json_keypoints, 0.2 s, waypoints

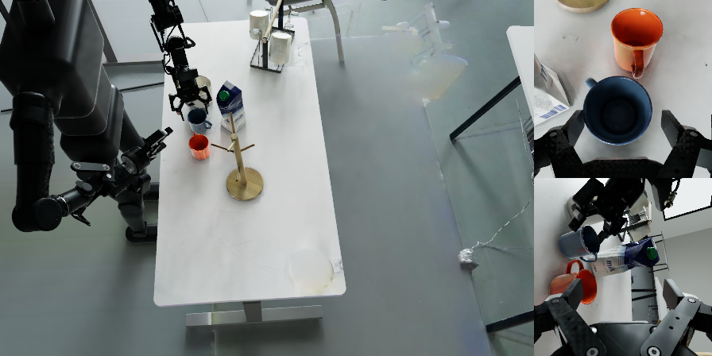R 264 -114 184, 60 75 -27, 40 1 92, 88. L 328 47 57, 18 -59 -79, -95 -30 1, 88. Camera 562 -919 1443, 1 46 -89, 100 -3 0
{"right": {"points": [191.8, -204.7, 216.3, 242.2, -114.8, 134.4, 285.1, -113.5, 233.8]}, "left": {"points": [306.5, 117.7, 151.2, 276.8, 30.8, 57.0, 379.4, 63.5, 56.1]}}

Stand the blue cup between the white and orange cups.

{"right": {"points": [191.8, -204.7, 216.4, 242.2, -114.7, 134.4, 285.2, -113.5, 234.4]}, "left": {"points": [302.1, 142.7, 183.7, 275.6, 54.6, 89.5, 377.8, 91.8, 88.7]}}
